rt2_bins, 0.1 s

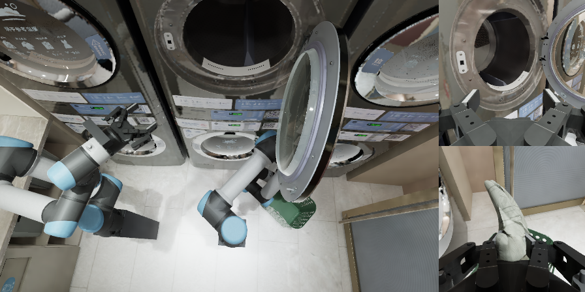R 314 -664 625, -19 -83 -53, -97 23 0, 24. L 289 -8 1517, 77 -64 -9, -64 -77 0, 85. Camera -64 -263 2198, 37 3 -93, 8 -100 0

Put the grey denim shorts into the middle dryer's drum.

0 128 128 128 128 128 128 254 128 128 128 128 128 128 0
